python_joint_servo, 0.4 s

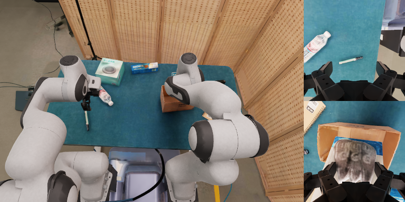R joints 18 -14 -18 -146 -16 144 135, 488 -259 246, 22 -8 -97, -19 97 -13, 74. L joints 1 -41 0 -154 1 113 45, 331 258 311, 0 2 -100, -100 -2 0, 85. Camera -153 -44 1174, 49 -3 -87, -1 -100 3
right.servo_j([0.314, -0.237, -0.312, -2.541, -0.278, 2.520, 2.360])
right.gripper.move(0.074)
left.servo_j([0.016, -0.707, -0.003, -2.683, 0.013, 1.978, 0.782])
left.gripper.move(0.085)

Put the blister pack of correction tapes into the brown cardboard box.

right.servo_j([0.318, -0.153, -0.319, -2.543, -0.271, 2.590, 2.358])
right.gripper.move(0.034)
